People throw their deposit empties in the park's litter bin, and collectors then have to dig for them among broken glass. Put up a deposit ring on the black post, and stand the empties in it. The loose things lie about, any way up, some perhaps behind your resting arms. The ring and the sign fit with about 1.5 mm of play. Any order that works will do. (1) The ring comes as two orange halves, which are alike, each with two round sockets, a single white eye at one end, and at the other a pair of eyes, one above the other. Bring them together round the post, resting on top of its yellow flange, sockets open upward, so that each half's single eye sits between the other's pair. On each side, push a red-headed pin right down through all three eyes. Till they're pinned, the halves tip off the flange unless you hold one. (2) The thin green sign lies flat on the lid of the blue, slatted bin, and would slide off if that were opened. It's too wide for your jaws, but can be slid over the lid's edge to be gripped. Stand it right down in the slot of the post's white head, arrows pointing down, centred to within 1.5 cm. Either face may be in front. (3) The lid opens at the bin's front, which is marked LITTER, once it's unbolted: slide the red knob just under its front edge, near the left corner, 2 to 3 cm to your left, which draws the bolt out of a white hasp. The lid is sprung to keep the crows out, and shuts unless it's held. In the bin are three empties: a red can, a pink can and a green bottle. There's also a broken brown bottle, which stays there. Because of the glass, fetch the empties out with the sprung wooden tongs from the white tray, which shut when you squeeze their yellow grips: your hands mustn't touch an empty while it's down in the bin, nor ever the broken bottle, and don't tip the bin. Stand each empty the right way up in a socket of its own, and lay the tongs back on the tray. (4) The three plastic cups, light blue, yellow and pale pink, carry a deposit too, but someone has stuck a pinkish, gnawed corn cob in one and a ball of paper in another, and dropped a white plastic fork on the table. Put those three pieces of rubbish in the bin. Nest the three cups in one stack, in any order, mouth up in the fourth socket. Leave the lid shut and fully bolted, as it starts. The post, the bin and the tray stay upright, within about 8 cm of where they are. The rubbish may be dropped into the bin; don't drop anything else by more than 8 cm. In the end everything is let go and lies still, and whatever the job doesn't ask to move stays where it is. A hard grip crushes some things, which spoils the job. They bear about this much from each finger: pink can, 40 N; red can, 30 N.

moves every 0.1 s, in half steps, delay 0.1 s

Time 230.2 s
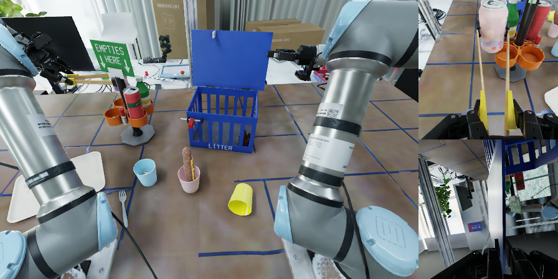C543 R556585457400498510491480402013 L356610453568573502502500400045

L509512431
L506506460
L505502480
L503498490
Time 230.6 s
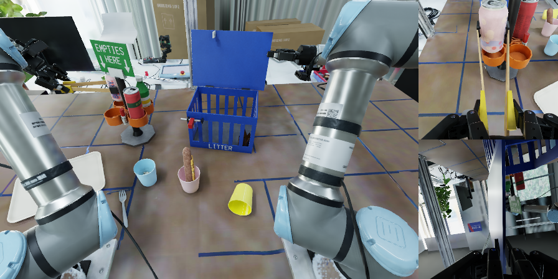C543 R556585457400498510491480402013 L357612444568573502502500400045

L501496494
L502496497
L501496498
hold
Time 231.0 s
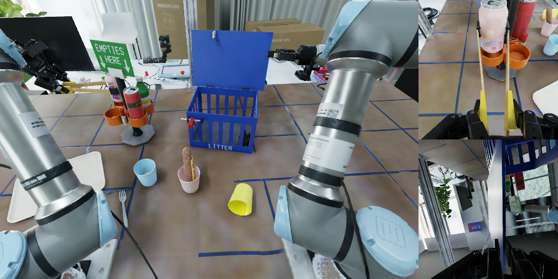C543 R556585457400498510491480402013 L357612443568573502502501400045

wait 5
L503510499
L503520499
L503520499
L504526497
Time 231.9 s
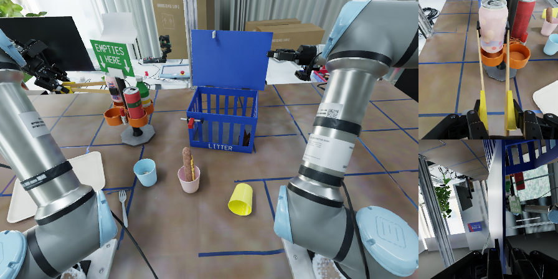C543 R556585457400498510491480402013 L357613443568574502502501400045

L503526499
L503526499
L503528499
L503528499
